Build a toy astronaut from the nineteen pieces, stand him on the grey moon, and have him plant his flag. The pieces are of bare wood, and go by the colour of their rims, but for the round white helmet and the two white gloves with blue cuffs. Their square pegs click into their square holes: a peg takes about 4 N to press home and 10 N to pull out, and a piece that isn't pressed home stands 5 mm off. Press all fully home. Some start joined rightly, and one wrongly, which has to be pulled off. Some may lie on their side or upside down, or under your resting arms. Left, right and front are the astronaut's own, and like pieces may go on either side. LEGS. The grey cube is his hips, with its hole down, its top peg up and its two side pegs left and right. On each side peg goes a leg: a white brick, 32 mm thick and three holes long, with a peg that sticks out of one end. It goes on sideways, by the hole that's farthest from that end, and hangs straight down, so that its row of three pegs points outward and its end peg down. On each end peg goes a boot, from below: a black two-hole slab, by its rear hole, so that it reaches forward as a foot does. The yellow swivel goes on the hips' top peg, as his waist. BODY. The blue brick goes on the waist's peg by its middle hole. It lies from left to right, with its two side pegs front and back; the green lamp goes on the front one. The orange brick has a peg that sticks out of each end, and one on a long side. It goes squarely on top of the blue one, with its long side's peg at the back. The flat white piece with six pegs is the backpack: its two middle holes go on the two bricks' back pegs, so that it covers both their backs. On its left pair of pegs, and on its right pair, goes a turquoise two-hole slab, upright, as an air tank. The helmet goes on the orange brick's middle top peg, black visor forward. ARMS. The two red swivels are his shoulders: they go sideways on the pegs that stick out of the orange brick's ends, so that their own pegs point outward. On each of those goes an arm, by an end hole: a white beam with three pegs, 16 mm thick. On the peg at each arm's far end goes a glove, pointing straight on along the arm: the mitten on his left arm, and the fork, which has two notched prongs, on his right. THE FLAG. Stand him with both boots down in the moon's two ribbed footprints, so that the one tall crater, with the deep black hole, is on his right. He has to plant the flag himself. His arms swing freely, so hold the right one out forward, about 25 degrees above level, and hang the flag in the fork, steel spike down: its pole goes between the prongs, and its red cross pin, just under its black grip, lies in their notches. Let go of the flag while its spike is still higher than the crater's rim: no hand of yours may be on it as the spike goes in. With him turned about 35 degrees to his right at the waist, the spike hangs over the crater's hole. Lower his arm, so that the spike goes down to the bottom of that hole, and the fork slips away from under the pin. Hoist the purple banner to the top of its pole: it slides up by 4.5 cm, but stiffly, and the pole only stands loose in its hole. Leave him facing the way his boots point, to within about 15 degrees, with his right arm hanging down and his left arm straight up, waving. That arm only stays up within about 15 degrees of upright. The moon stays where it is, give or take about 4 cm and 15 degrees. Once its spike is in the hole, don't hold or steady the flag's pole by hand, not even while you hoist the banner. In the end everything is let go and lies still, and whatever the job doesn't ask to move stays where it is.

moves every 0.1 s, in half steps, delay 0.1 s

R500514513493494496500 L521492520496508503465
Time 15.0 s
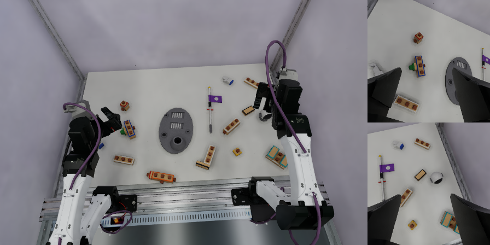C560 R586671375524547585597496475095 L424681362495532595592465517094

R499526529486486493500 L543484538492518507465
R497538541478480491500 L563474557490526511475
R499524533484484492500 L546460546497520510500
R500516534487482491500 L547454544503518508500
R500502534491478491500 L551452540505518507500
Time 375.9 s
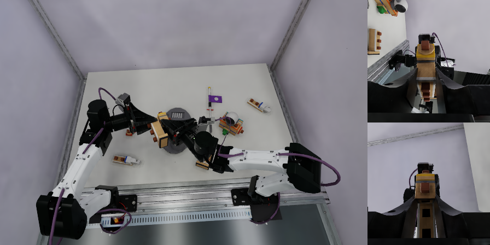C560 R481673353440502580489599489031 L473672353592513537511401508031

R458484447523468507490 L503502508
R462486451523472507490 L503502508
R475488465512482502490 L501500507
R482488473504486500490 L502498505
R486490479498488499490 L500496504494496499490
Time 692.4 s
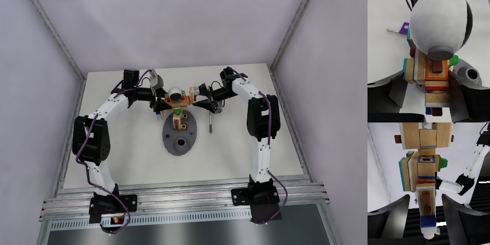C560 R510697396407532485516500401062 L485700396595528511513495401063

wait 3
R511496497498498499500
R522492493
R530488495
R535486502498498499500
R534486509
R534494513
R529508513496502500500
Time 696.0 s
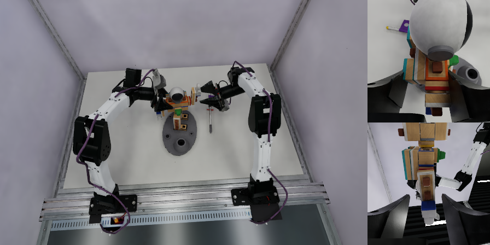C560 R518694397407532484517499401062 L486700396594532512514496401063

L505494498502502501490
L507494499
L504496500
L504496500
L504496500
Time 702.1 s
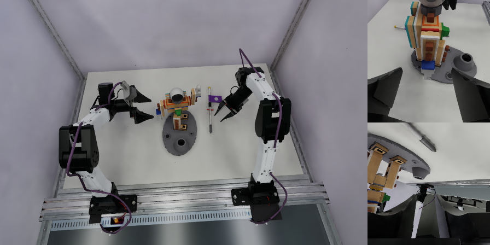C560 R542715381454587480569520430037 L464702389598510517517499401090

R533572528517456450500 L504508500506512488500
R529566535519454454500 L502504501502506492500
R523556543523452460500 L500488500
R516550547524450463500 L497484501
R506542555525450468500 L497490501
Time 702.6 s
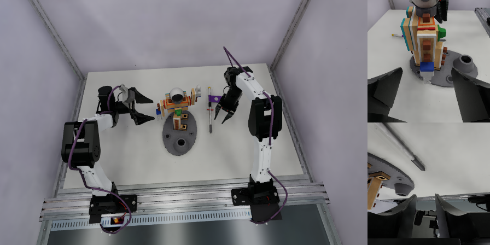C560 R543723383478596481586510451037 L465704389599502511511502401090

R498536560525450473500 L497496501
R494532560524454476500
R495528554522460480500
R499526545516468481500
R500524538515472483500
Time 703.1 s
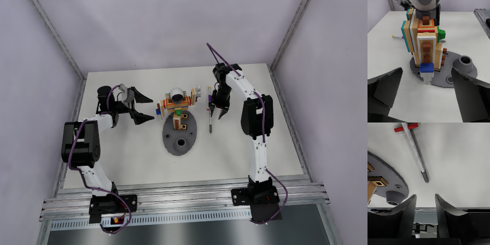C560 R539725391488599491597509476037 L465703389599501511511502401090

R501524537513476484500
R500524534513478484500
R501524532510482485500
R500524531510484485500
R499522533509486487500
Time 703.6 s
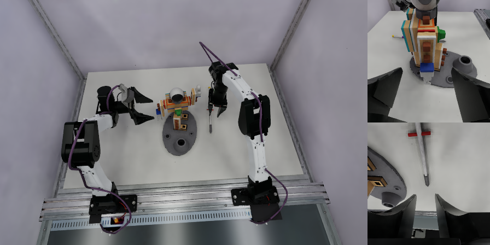C560 R538725393491599495599509487037 L465703389599501511511501401090

R497522532510486485500
R499524529509488487500
R504524522507492486500
R507524522505494487500
R509524522505496487500
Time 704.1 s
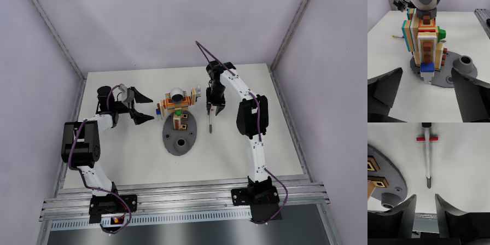C560 R536725395491600497599509492037 L465703389599501512512501401090

R510524521505496487500
R510524521505496487500
R510522516504496488500
R505514512505498491500
R503504508503498495500
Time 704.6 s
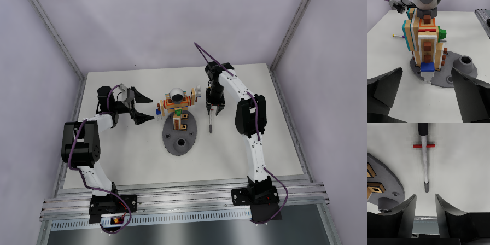C560 R537728397495600498600504494037 L465703389599501512512501401090

R501496507
R500496504
hold
R502502492
R502504492
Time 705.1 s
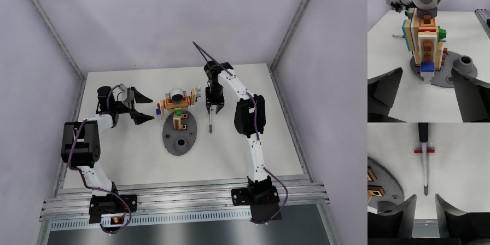C560 R537727399497600501600503495037 L465703389599502512512501401090

R502504492
R501504494
R501504494
R501504494
R501504494
R501502494
R497520496502500501500 L512498504502498501473
R493536496507500504500 L523494507503494499473
R492550498507500504500 L535494507503494499481
R486540513515500506500 L542492506
R480506530522500509500 L535490507
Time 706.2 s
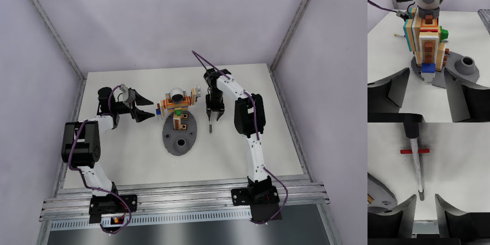C560 R538737394500600493600500495037 L466703389599502515515501401064

R481502528520500508500 L532494508
R484500523517500506500 L527496509
R486502518513500505500 L530500507
R487498516512500504500 L527500505
R485496515511500506500 L526502507
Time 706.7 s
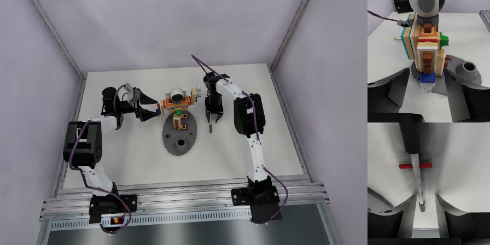C560 R538742395499600496600501495037 L471702389599501515515503401064

R486498513511500506500 L526502507
R486502513511500506500 L530504507
R488504514511500506500 L530504507
R488504514509500505500 L529504508500502500500
R488504514510500503500 L527504509
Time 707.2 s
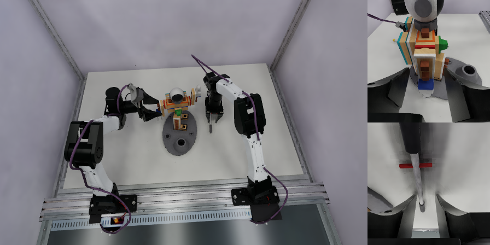C560 R538742395498600497600502495037 L474702389599502515515503401064

R488504514510500503500 L522506509
R488504514510500503500 L517504511
R486504513509500505500 L512504511
R486504513509500505500 L512504511
R486504513509500505500 L512504511
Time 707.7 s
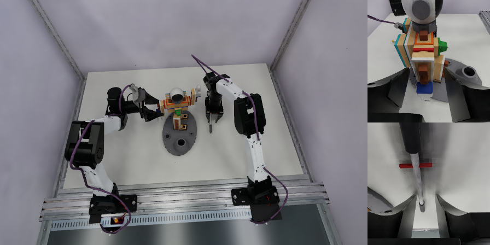C560 R538742395498600497600502495037 L476702389599502515515503401064

R486502513509500505500 L512504511
R488504514509500505500 L511504510
R488502514509500505500 L506504510
R488504514510500503500 L503500506
R488504514508500502500 L501496503
R488504514508500502500 L502496501
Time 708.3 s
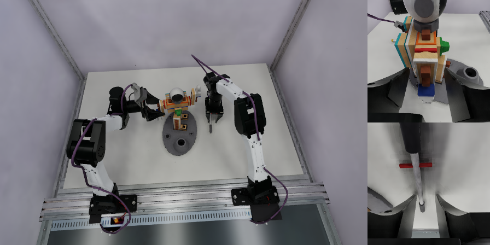C560 R538742395498600497600502495037 L477703390599502514514502401064

R488502514507500504500
R488502514507500504500
R488502514507500504500
R488504514507500504500
R489504512507500504500
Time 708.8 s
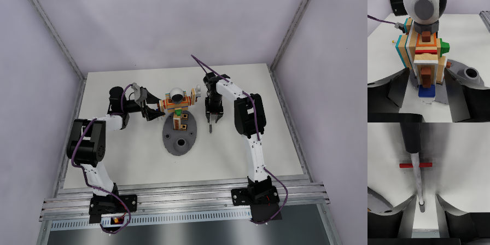C560 R538742395499600497600501495037 L477702390599502514514503401064

R489502512507502504500
R489504512507502504500
R491504513507502504500
R491502513507502504500
R489502512507502504463
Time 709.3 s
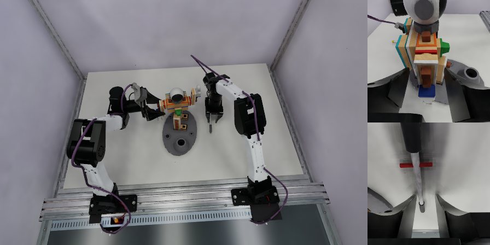C560 R538742395499600498600501495037 L477702390599502514514503401064

R491504513507502504463
R489502512506502505476
R488502510503502506494
R486502509503502506494
R486502509503502506494
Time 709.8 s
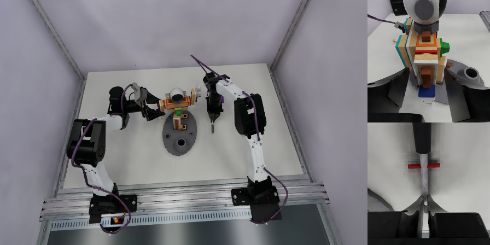C560 R538742395500600499600500495008 L477702390599502514514503401064

R488502510503502506494
R488502510503502506494
R488502510503502506494
R488502510503502506494
R488502510503500506494
R488502510503500506494
R488502510503502506494
R488502510503502506494
R488502510503500506494
R488502510503500506494
R488502510503502506494
R488502510503502506494
R488502510503500506494
R488502510503500506494 L500500500498502499495
R488502510503500506494 L500500500498502499495
R488502510503502506494 L500500500498500499492
R488502510503502506494 L499498502500500500492
R488502510503500506494 L499496502503500499492
R488502510503500506494 L499496502503500499492
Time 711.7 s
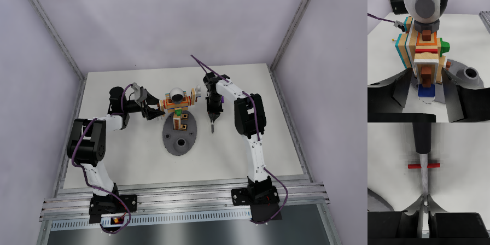C560 R538742395499600499600501495008 L477703390599502514514501401054

R488502510503500506494 L499496502503500499492
R488502510503502506494 L497498501500500500492
R488502510503502506494 L498500499500500500492
R488502510503500506494 L498500499500500500492
R488502510504500505494 L498500499500500500492
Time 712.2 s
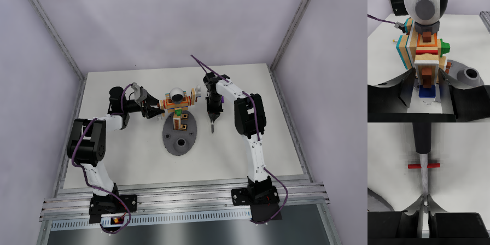C560 R538742395499600499600501495008 L477702391599501514514502401041

R488502510504502505494 L498500499500500500492
R488502510503502506494 L500500500500500500492
R488502510503502506494 L500500500500500500492
R488502510504500505494 L500500500500500500492
R488502510504500505494 L500500500500500500495
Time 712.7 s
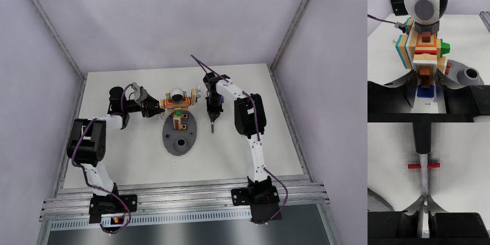C560 R538742395499600499600501495008 L477702391599501514514502401031

R488502510503502506494 L500500500500500500495
R488502510503502506494 L500500500500500500506
R488502510503502506494
R488502510504500505494
R488502510504500505494
R488502510503500506494
R488502510503502506494
R488502510504500505494
R488502510504500505494
R488502510503502506494
R489502508503502506494
R488502510504502505494
R488502510504500505494
R488502510503500506494
R491496504503502504494 L501504498491498500500
R493488501501500503494 L500508496482496500500
R496482495499500502494 L501512494476492499500
R500476491497500501494 L501516494470490498500
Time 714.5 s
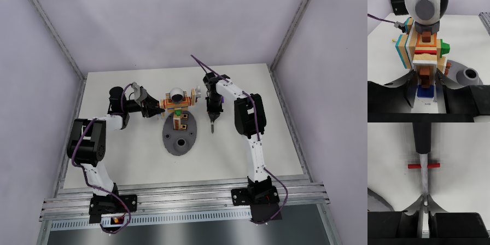C560 R538742395499600499600501495008 L477702390599501515515500401031

R497462494 L501518489465490498500
R496448495 L502520488462488499500
R493436501500500504494 L502522488462486499500
R494426508504500505494 L501526485460484499500
R510426519507500504494 L502526483458482499500
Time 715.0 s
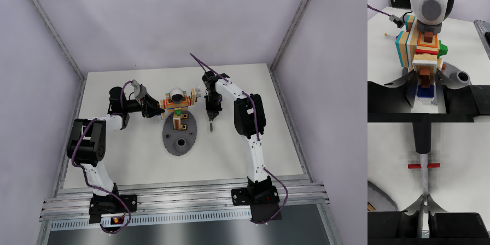C560 R536740397497600502600503496008 L477703390599501516516486402031

R526424529512500502494 L502526483456482498500
R541412542521500502494 L504526484456482498500
R556404549529500504494 L504526484459484497500
R560402549530502502494 L504526484462484499500
R554376548541500503494 L504526484462484499500
